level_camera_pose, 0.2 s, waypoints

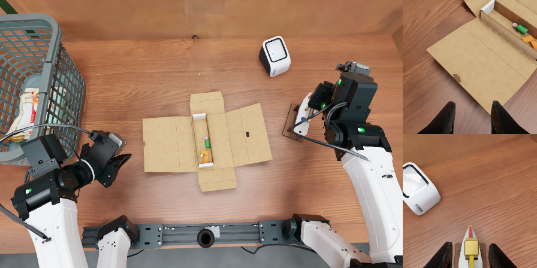R 353 561 324, 31 57 76, 92 1 -39, 28. L -211 603 150, 44 71 55, 78 0 -62, 27. Camera 793, 0 95 33, 100 0 0
R588640331531557576592501461028 L447651288544571555578500438027

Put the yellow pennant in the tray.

R588640331531557576592501461007 L447651288544571555578500438028
